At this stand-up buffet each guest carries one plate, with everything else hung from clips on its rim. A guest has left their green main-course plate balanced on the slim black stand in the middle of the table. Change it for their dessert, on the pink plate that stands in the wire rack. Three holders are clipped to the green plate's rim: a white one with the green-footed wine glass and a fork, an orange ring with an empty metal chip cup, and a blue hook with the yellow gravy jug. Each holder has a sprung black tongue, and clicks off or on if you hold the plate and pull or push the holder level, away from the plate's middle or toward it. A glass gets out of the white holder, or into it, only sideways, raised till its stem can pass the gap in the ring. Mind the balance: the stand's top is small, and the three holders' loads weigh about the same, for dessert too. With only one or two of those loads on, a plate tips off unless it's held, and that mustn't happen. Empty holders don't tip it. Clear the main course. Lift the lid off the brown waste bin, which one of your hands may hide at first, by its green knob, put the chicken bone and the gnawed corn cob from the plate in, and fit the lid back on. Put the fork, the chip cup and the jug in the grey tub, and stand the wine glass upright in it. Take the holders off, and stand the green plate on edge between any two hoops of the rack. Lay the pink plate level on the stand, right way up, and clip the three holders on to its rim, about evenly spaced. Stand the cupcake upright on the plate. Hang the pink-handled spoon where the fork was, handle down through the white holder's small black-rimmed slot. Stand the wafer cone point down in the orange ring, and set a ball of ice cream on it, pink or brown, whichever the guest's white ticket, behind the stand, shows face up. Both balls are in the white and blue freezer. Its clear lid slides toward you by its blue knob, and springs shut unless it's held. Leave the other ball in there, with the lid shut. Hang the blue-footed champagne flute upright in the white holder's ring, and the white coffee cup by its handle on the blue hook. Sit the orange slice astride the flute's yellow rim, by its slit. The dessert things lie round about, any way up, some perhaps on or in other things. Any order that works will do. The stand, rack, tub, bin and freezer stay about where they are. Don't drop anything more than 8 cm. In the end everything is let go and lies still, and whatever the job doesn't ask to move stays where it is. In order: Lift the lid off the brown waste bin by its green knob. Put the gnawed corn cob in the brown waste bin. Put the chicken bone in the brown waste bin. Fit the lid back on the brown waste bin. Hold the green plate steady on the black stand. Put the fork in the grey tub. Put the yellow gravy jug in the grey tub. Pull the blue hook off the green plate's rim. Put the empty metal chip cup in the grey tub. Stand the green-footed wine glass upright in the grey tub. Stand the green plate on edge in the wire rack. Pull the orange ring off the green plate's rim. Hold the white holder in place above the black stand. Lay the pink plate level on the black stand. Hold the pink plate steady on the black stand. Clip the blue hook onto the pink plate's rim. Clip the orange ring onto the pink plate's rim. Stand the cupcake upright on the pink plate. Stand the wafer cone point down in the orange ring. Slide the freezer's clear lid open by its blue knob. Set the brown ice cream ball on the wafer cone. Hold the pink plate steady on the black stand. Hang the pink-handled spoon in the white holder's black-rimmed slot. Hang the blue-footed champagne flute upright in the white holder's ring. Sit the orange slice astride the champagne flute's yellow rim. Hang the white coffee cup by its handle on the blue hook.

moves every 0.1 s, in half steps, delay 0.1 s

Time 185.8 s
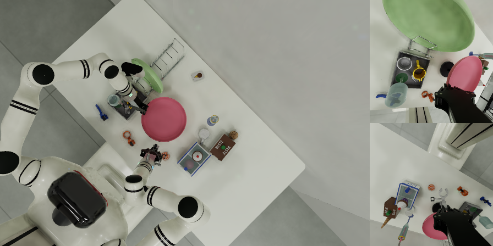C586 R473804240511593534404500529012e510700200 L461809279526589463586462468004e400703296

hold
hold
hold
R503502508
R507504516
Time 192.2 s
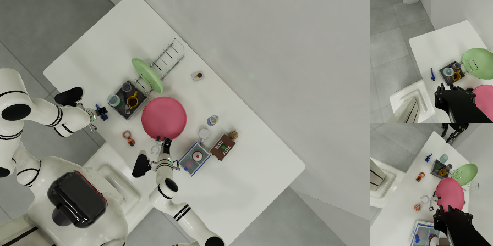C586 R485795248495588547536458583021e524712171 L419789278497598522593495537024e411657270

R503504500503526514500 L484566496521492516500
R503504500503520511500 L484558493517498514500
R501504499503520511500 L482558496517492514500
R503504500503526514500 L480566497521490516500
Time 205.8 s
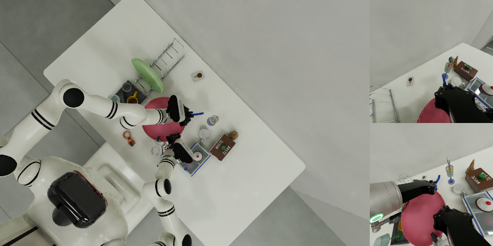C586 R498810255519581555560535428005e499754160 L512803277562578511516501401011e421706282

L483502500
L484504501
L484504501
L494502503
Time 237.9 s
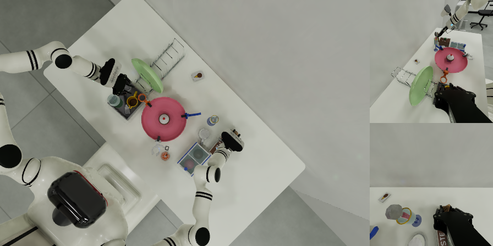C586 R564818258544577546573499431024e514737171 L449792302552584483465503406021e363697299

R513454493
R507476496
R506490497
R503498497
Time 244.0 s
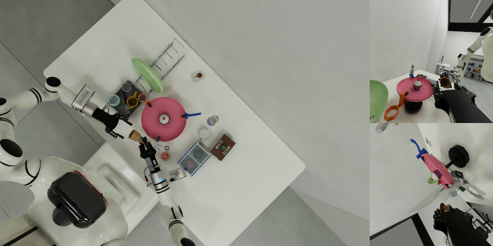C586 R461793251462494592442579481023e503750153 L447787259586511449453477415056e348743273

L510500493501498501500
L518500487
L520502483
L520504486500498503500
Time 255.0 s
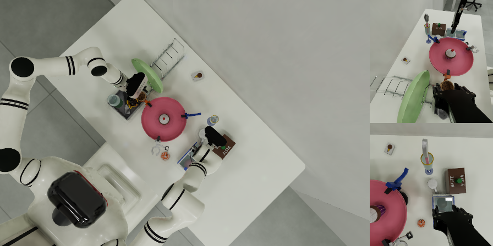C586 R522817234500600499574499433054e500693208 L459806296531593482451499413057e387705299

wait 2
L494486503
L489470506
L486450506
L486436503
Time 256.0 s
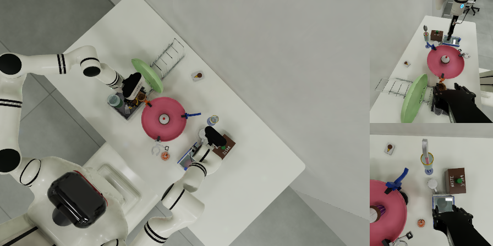C586 R522817234500600499574499433054e500693208 L459795291533592480451499413057e383697300

L534498441497504494478
L541498433497504494486
L527498456
L527500456499504496500
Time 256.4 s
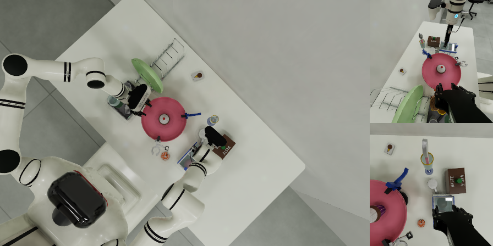C586 R522817234500600499574499433054e500693208 L467794279536590478449499414036e388697299

L534500446497502494500
L541498431496506493500
L525498455499504496500
L525500455497504497500
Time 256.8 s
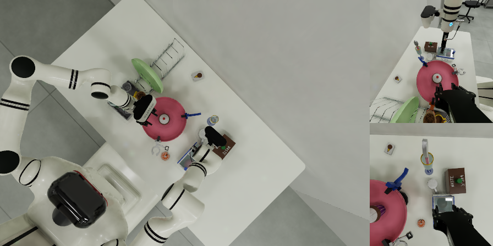C586 R522817234500600499574499433054e500693208 L472794270539589476449499414036e393697298

L534500446497504494500
L541498433496504493500
L524500453
L525500452499504496500
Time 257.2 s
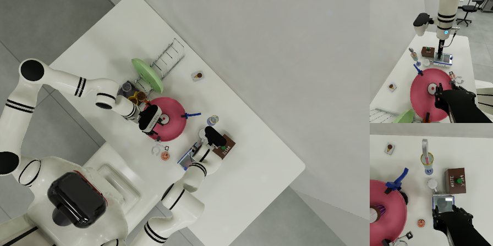C586 R522817234500600499574499433054e500693208 L479794260542587473448499415036e399698297

L532504445497502494500
L540502429496506493500
L524502456
L524508459497502497500
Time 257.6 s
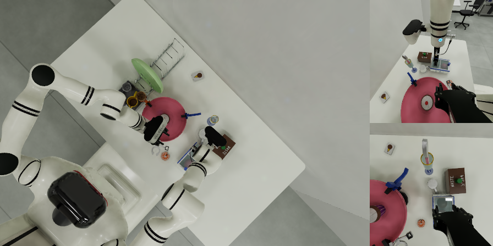C586 R522817234500600499574499433054e500693208 L485794249544585470446499416036e406700293

L532518450497500494500
L537520435496506493500
L534528438497506494500
L532536442497502494500e545524466
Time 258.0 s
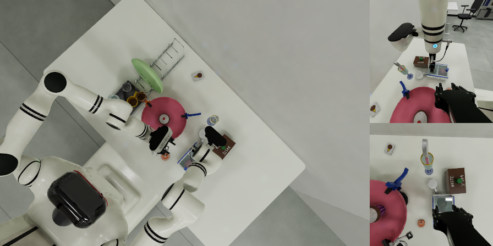C586 R522817234500600499574499433054e500693208 L491798240547583469446499416036e412703290

L531538441497504494500
L520522463499504496500
L517524466497504497500
L521534465497502497500
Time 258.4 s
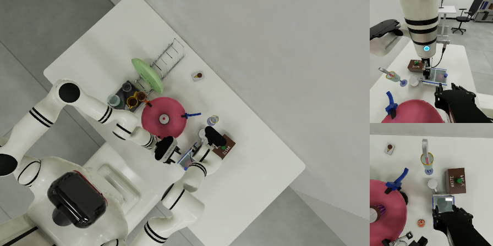C586 R522817234500600499574499433054e500693208 L497804232549581467444499417036e419708284

L518534459494500497500
L514528466
L511524475497502497500
L506512483
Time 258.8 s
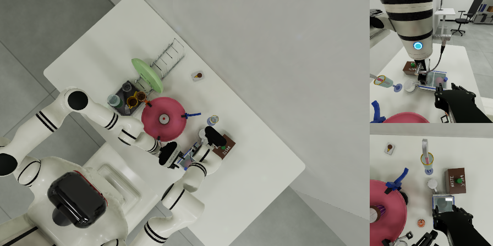C586 R522817234500600499574499433054e500693208 L501810225551578464443499418036e422714279

L504510487
L507510487
L507510484
L507508484499500499500
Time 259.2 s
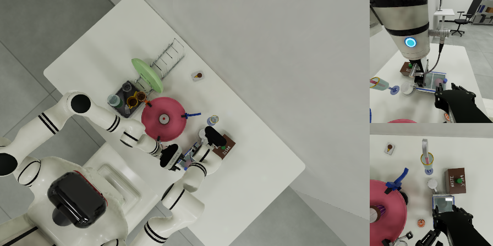C586 R522817234500600499574499433054e500693208 L502813223551578464443499418036e423717277

L507508487
L506510486500502497500
L504510487
L501506490
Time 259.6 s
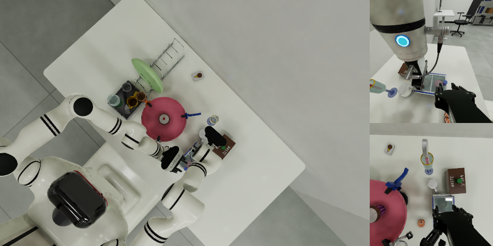C586 R522817234500600499574499433054e500693208 L503814221552577464443499418036e424719276

L501502496
hold
hold
hold
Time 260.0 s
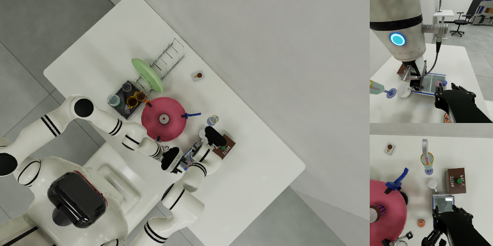C586 R522817234500600499574499433054e500693208 L503814220552577463443499418036e424720274

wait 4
L506508497
L511514494
L511522489
L514526486
L510522487
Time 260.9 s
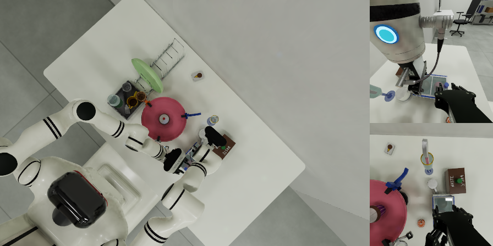C586 R522817234500600499574499433054e500693208 L507818219552577464443500418036e425724272

L504516490
L503510494
L501506496
L497502494
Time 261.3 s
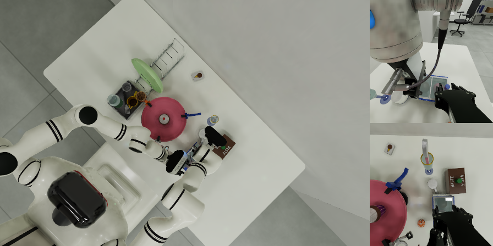C586 R522817234500600499574499433054e500693208 L508820218552577464443500418036e425727269

L493502493
L487500487
L483500486
L475500477
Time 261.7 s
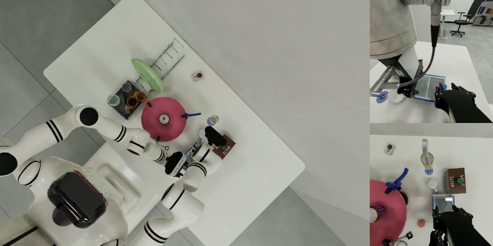C586 R522817234500600499574499433054e500693208 L506821215552577463444498417036e425726269

L469498469503506497500
L466498463504508496500e483520509
L467500468e477530509
L476500476
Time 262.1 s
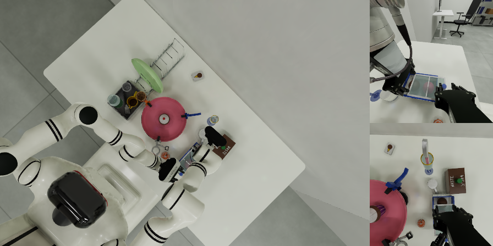C586 R522817234500600499574499433054e500693208 L500820209552577463444499417036e425726270

L480500477
L482500479
L479502476
L484500482
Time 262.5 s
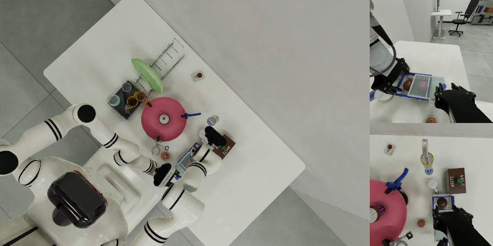C586 R522817234500600499574499433054e500693208 L496820205552577464443500418036e422730270

L487500484
L492500489
L492500489
L489500489
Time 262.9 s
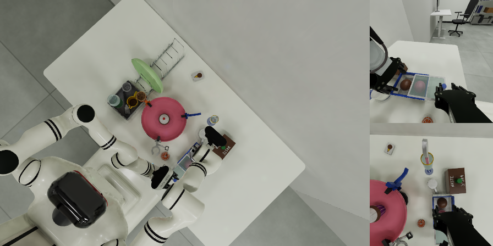C586 R522817234500600499574499433054e500693208 L494821203552577464443500418036e420733270

L487500484
L490500487e503498497
L494498492e506494500
L496498496
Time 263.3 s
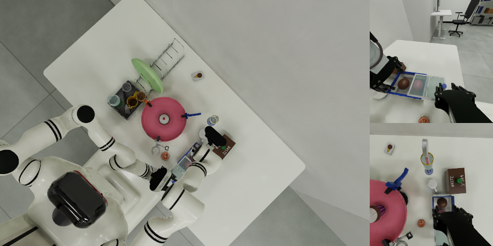C586 R522817234500600499574499433054e500693208 L492821201552577463443499418036e420734270

hold
hold
hold
R500508500
R500514500
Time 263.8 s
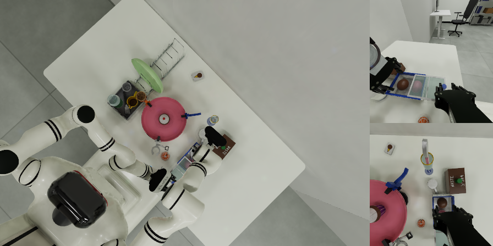C586 R522817234500600499574499433054e501694208 L492820200552577463443499418036e420733270

R500526497
R500532497
R499536496
R500536497
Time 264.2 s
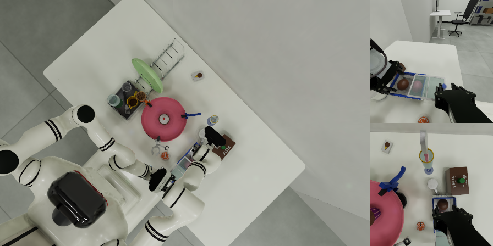C586 R522822234500600499574499433054e501698208 L492820200552577463443499418036e420733270

R500530497
R499524496
R500516497
R500512497
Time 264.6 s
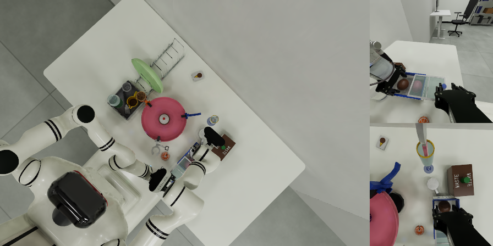C586 R522827234500600499574500433054e501703208 L492820200552577463443499418036e420733270

R501506499500500500475
R501504499500500500475
R500502500500500500484
R499502499500500500487
